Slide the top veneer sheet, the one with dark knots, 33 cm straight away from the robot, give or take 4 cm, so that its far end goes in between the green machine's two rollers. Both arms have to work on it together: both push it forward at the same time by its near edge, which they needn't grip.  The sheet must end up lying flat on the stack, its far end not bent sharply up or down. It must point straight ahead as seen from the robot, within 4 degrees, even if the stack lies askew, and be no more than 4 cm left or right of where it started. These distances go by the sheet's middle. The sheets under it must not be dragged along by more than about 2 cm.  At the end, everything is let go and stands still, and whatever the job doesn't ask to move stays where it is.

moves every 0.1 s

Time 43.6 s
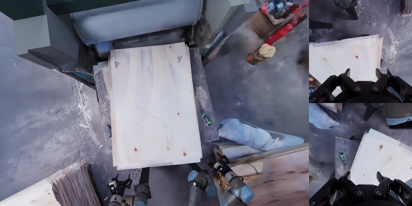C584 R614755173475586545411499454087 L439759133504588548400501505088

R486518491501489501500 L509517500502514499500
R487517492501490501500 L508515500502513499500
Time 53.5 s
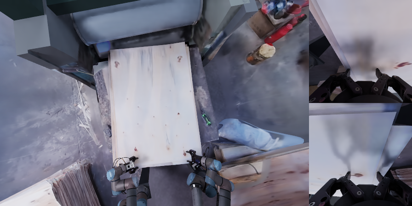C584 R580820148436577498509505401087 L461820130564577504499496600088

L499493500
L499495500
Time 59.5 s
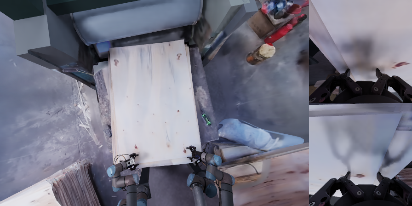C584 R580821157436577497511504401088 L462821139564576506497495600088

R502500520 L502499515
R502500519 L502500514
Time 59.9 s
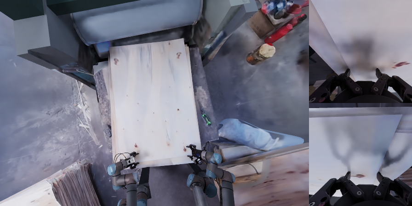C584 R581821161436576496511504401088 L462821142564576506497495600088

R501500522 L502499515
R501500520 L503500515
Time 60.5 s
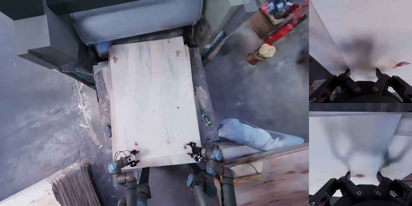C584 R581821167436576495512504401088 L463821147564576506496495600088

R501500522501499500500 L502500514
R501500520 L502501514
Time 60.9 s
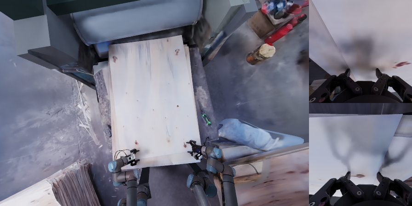C584 R581821171436576495513504401088 L463821149565576507495495600088

R501501522500498500500 L503501518
R501500521 L503501517500499500500
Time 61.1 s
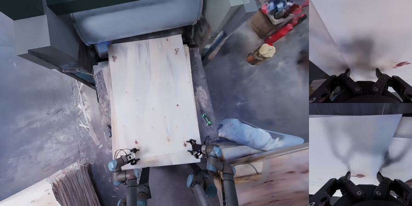C584 R581821173436576495513505401088 L463821151564576507495495600088

R501500520 L503501517
R501500523 L503501520
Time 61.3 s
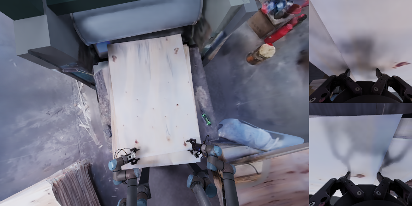C584 R581821175436576494514504401088 L463821152565576507495495600088

R500500522 L502501520
R500501520 L501500517
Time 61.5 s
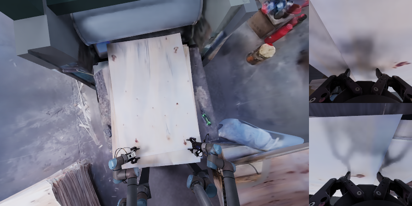C584 R581821177436576494514504401088 L464821154565576507494495600088

R500501519 L501500517500499501500
R500501520 L501500520
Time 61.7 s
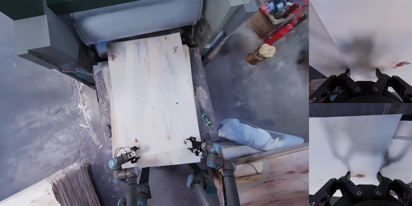C584 R581821179436576494514504401088 L464821156565576507494495600088

R499501520501499500500 L501500520
R499501521 L501500518
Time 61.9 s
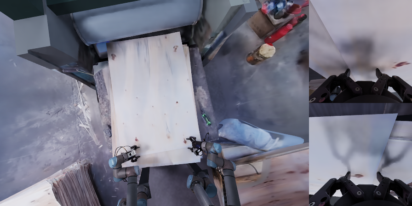C584 R581821180436576494514504401088 L464821158564576508494495600088

R500501525 L501500517
R500501524 L501500516
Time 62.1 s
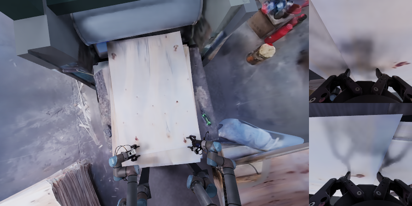C584 R581821182436576494515505401088 L464821160564576508493495600088

R500501521 L501500515
R500501524500499500500 L501500515
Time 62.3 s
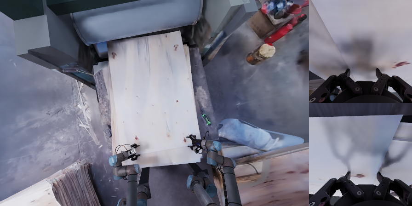C584 R581821184436576494515505401088 L464821162564576508493495600088

R500501523 L502501515500499500500
R500500522 L502501515
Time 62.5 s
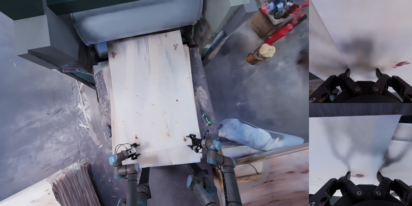C584 R581821186436576494515505401088 L464821163564576508493495600088

R500500525 L501501515
R500500524500498500500 L501500515
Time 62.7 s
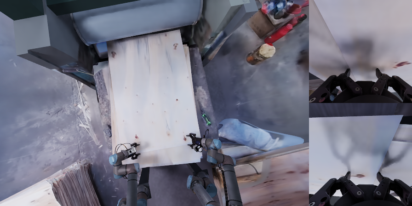C584 R581821187436576494515505401088 L464821164564576508493495600088

R500500524 L501500519
R500500528 L500500519
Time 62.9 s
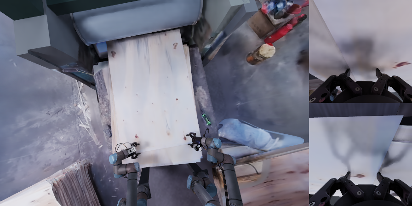C584 R581821190436576493516504401088 L464821165564576508493495600088

R499501526 L500500520
R499501522 L500500523
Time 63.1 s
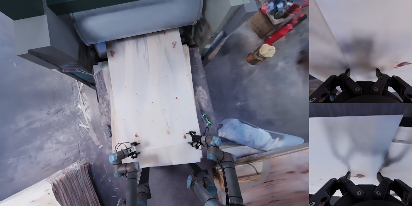C584 R581821193436576493516504401088 L463821167564576508493495600088

R499501520 L501500522500499500500
R499500519 L501500519
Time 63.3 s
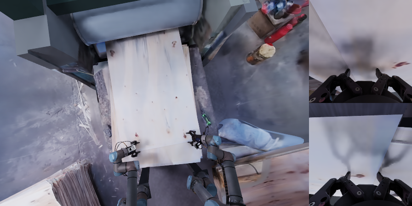C584 R581821195436576493516504401088 L463821169564576509492495600088

R499500522 L500499518
R499500521 L500499521
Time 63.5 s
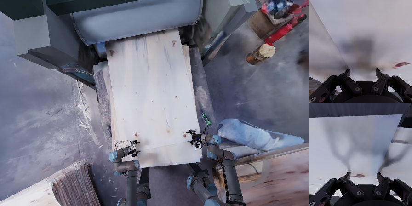C584 R581821196436576493516504401088 L463821171564576509492495600088

R499500523 L501500521
R498501522 L501500519
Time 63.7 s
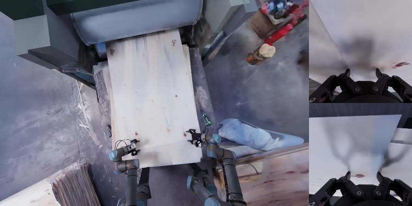C584 R581821198436576493516504401088 L463821173564576509492495600088

R498501523500499500500 L501500517
R497501522 L501500516
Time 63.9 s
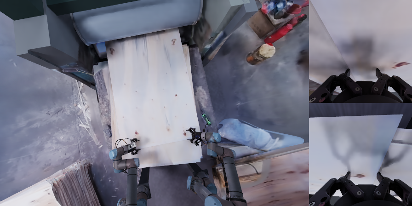C584 R581821201436576493517504401088 L463821175564576509492495600088

R498501520 L501501515500499501500
R498501518 L501501515
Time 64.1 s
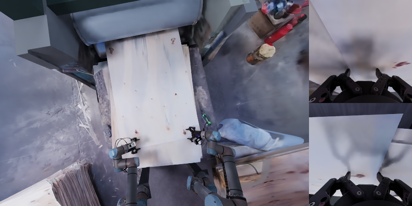C584 R580821204436576492517504402088 L463821177564576509491495600088

R498500517 L501501515
R499500517 L500501516
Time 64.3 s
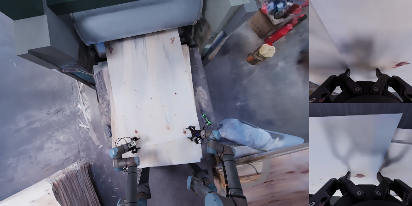C584 R580821205436576492517504402088 L463821179564576510491495599088

R499500517 L500501516
R498500520 L499500516
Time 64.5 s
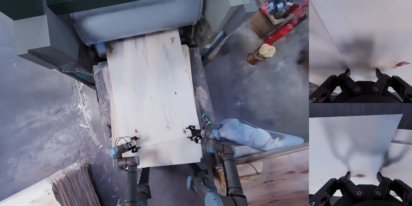C584 R580821207436576492517504402088 L463821180564576510491495599088

R497501520500499500500 L499500517
R497500519 L499500517
